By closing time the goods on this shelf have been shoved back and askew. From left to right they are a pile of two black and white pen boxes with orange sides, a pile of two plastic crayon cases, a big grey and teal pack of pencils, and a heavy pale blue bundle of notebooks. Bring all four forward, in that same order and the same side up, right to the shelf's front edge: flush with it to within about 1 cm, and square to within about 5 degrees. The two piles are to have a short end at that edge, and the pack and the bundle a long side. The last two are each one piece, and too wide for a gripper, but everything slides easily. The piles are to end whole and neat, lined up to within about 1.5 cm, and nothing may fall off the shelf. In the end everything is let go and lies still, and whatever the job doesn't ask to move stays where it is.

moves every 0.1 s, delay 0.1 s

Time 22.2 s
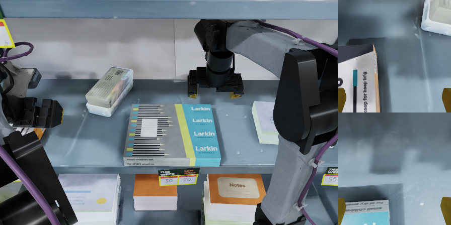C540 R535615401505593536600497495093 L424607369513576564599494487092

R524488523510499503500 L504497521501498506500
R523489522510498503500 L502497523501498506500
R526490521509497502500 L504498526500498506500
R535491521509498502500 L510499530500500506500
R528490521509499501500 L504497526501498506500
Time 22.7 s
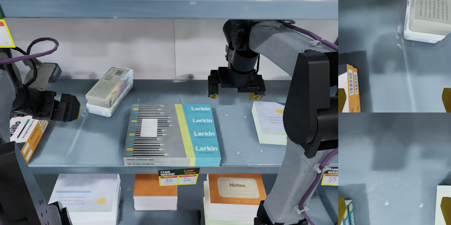C540 R550615400504594534600498493093 L434607375517577562598494480092

R527491520509498501500 L502493528503497506500
R529491519508497501500 L504491530503498506500
R537491518508498501500 L510491535503500506500
R531491518508498501500 L505489531504499506500
R530491518509497500500 L504488532505498506500
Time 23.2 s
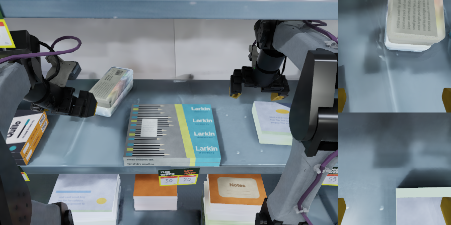C540 R565615400504594533599499489093 L442609381522579557596493474092

R530491518509497500500 L505487532506498506500
R534491518510498500500 L508487534506499506500
R532492518510498499500 L507488532506499506500
R519492520510497499500 L499487527506497506500
R516492521509496499500 L498487525506497506500
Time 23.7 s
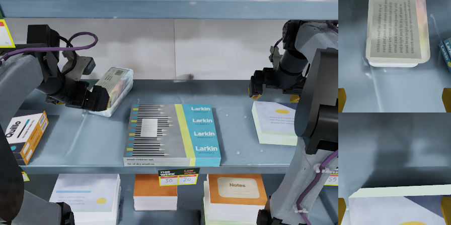C540 R577615398504594534599500488093 L449610386524579556595493470092

R515492522509497499500 L498487525506497506500
R518492522509498499500 L500488525506498506500
R518492523508499498500 L499489524506498505500
R516492524508498498500 L498489523506497505500
R515492525508498499500 L497489523506497505500
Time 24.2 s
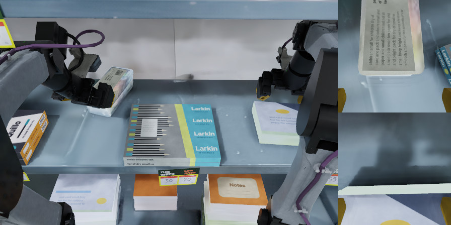C540 R582615397503594534599501489093 L451609389524580555595493468092

R515492525508499499500 L498488523506497505500
R515493525507499499500 L498488523506497506500
R514494525507499498500 L498488522506497506500
R511494526507499498500 L496489521506497505500
R509494525507499498500 L494489520506496505500
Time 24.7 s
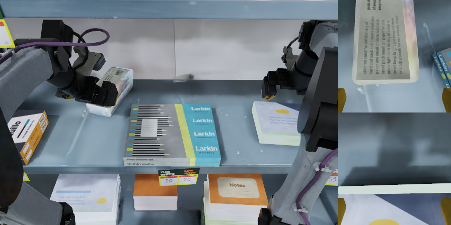C540 R585615397503594534599501489093 L453609391525580555594494467092

R508493525508499499500 L493489519506496505500
R508493525508499499500 L493489519506496505500
R508493525508499499500 L493489518506497505500
R508493525508499498500 L493489518506497505500
R507494523507499498500 L494490515506497505500
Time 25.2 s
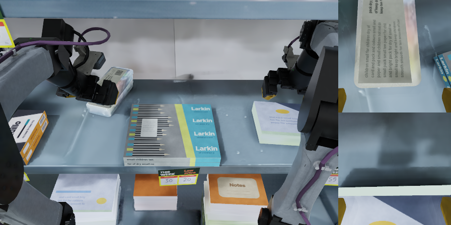C540 R586615398502594534599502490093 L453609392523579556595495468092

R506494519507500498500 L496494510504498503500
R505494515506500498500 L497497505502499502500
R504495510505500499500 L498499502
R502497506503500499500
R501499503
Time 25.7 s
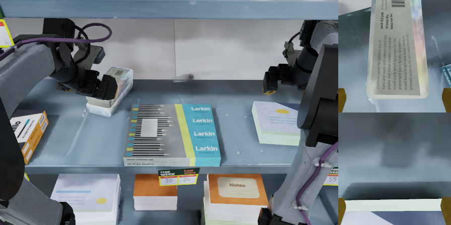C540 R587613403503592539600501490093 L452606396520577560595500469092

hold
hold
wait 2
R500509501493500501500 L503516505494500501500
R500517502488500501500 L505532511489500503500
R499523500480500501500 L506544514485499504500
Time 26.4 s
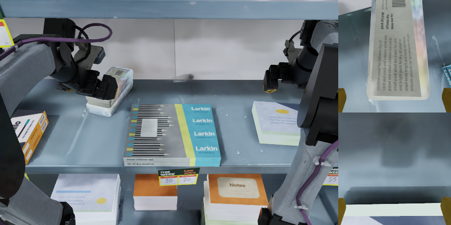C540 R588613405503592540600501490093 L452608397519579559595500469092

R498527492474500502500 L505547513484499505500
R496522486473500501500 L503533510489498504500
R494518481473500501500 L501522508493498503500
R493513477476500500500 L500510504496498502500
R494510476480501500500 L500505502
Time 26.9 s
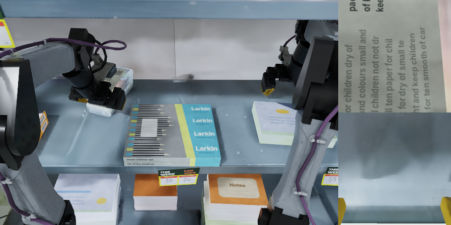C540 R590621410500598521600502491093 L454623401516588544595499469092

R494507471482501499500 L500502500499499501460
R494505468484501499500 L500503498498500501460
R494504463483501500500 L500503498498500501460
R494503459482501500500 L501503498498500500460
R493505445477499500500 L501501487498498500460
